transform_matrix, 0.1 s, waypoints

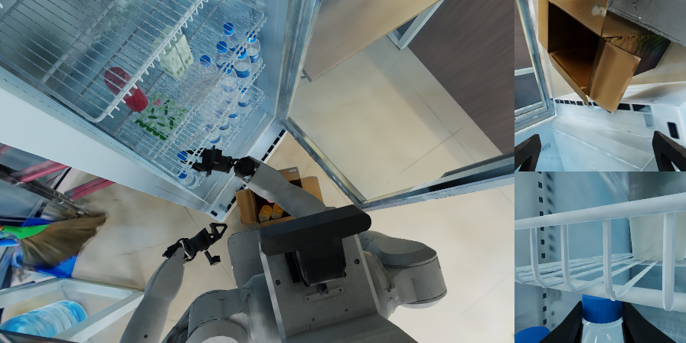R 465 261 789, 32 88 35, 94 -34 -1, 29. L 208 235 530, 23 -70 -67, -22 64 -74, 89. Camera 169 86 1746, 19 -5 -98, -25 -97 0
right matrix: -0.112 0.940 0.324 0.465 -0.335 -0.342 0.878 0.261 0.936 -0.010 0.353 0.789; gripper: 0.029
left matrix: -0.949 -0.218 0.229 0.208 -0.316 0.638 -0.702 0.235 0.007 -0.738 -0.674 0.530; gripper: 0.089

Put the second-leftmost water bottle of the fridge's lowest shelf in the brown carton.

right matrix: -0.115 0.939 0.324 0.465 -0.340 -0.343 0.875 0.261 0.933 -0.009 0.359 0.792; gripper: 0.015
left matrix: -0.949 -0.216 0.228 0.207 -0.314 0.638 -0.703 0.235 0.006 -0.739 -0.674 0.530
